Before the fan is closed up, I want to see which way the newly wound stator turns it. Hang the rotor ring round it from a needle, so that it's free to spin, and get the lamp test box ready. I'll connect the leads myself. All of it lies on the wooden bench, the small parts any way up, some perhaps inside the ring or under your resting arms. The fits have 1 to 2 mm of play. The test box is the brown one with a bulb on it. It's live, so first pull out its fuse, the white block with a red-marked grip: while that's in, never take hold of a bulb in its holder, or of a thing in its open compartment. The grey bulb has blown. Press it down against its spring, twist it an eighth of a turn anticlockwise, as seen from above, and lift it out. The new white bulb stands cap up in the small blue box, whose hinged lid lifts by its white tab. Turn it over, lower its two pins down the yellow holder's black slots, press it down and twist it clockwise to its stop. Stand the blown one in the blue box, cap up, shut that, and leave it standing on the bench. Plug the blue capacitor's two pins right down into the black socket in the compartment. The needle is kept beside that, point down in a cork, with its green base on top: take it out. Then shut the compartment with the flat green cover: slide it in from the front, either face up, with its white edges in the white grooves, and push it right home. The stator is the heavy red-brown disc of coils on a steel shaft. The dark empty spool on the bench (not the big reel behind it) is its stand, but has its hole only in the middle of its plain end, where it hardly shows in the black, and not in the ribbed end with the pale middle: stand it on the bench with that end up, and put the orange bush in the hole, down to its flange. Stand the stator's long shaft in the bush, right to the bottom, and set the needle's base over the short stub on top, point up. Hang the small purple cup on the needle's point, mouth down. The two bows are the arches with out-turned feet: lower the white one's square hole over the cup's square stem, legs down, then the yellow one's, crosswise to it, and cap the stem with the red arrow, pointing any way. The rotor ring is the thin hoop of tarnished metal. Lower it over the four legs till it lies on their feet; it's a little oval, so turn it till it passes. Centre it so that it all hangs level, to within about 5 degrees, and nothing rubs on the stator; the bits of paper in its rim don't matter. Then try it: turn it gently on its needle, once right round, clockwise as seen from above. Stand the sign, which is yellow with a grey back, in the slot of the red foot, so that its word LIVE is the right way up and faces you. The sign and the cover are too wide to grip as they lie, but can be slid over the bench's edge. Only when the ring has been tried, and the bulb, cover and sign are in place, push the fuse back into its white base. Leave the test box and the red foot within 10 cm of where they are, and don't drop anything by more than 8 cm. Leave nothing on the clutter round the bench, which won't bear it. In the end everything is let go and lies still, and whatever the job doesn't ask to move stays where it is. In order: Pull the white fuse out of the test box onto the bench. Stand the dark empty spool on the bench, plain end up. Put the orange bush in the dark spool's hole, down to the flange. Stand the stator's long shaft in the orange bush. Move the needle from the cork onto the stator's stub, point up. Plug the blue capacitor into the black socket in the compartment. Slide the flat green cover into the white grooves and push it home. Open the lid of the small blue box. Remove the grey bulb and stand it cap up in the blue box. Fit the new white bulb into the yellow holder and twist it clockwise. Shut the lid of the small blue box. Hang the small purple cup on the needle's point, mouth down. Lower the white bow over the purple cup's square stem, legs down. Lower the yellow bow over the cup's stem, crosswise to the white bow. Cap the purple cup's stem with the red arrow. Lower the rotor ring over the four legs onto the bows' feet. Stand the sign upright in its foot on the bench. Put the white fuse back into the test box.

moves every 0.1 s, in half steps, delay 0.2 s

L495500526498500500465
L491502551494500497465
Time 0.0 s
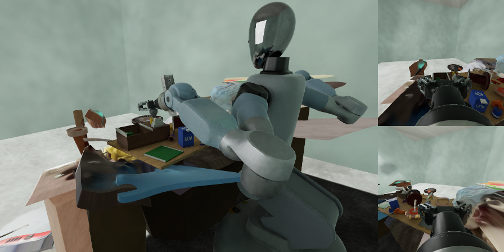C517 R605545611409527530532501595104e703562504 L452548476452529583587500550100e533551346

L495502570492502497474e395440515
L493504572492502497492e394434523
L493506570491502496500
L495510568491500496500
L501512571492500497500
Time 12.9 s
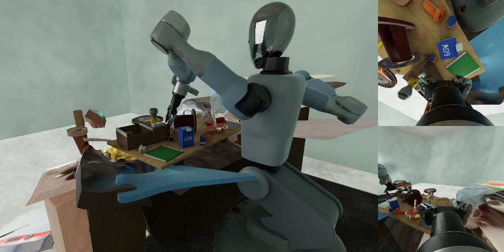C517 R605545611409527530532501595104e703562504 L470577517463593503513508401104e483478427

L540478556517506495500
L540484558519504495500
L542488557519504495500e508492512
L540494558518504499500e512486523
L529496560517500505500
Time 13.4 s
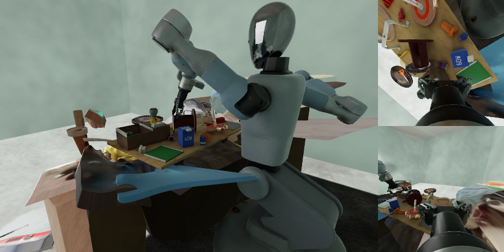C517 R605545611409527530532501595104e703562504 L480571532467592520510525404104e484477430

L531502561517500505500
L529508560515498505500
L525512553511498504500e520484555
L519512548509498504500e529476552
L505506538507496505500
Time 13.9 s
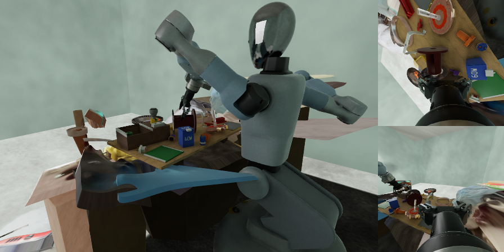C517 R605545611409527530532501595104e703562504 L487572546463587532510538408104e486475438

L502506523504496503500
L505506519504498501500e527480527
L502506521504498503500e536472527
L497502518503498505500
L497502514
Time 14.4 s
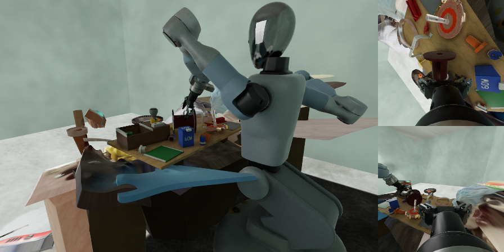C517 R605545611409527530532501595104e703562504 L489573553460585536510543410104e492471447

L500504512502496502500e527482521
L504506513e536478525
L498502512501498504500
L494500511
L499504506e519490510
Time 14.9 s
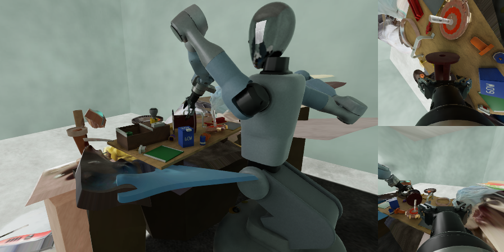C517 R605545611409527530532501595104e703562504 L490573557458583537511545411104e498467452

L500504502e517490505
L494500499
L494500499
L496500499
hold
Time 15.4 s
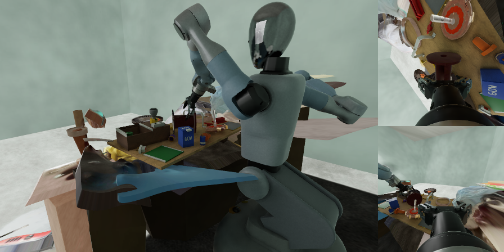C517 R605545611409527530532501595104e703562504 L490573557457583537511545411104e500466454

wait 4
L495512505
L490522512
L485538516
L480544519502500500500e506510534
L488532512e516498525
L486526508
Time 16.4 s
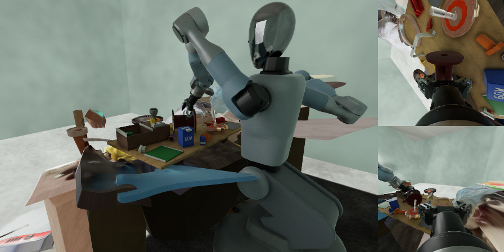C517 R605545611409527530532501595104e703562504 L487579560458582538512546412104e499468457

L485524514
L486530512
L490526510
L492520509
L495516507e506502513
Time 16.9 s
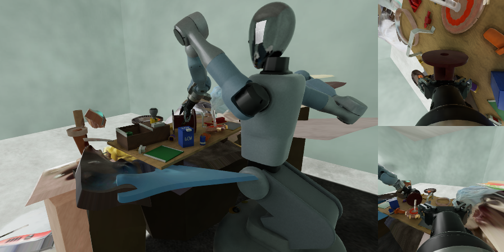C517 R605545611409527530532501595104e703562504 L484585563457582537512546412104e500470462

L495514507e508500514
L495508503
L495508503
L497514504
L497516506
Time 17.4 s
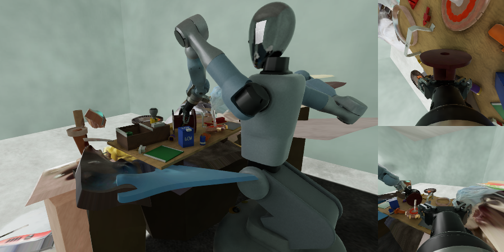C517 R605545611409527530532501595104e703562504 L482588564457582538512546412104e500472465

L499510504
L500504502
hold
L500502500500502500460
L502502500500502500460
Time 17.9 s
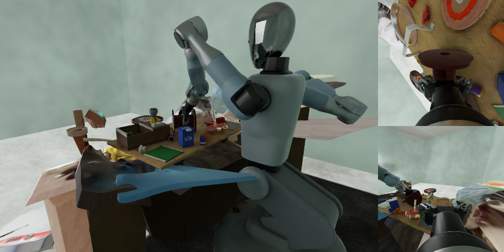C517 R605545611409527530532501595104e703562504 L482589565457582537512546412104e500473466

L500502500500500500460
L500502500500500500460
L502502500500500500460
L502502500500500500460
hold
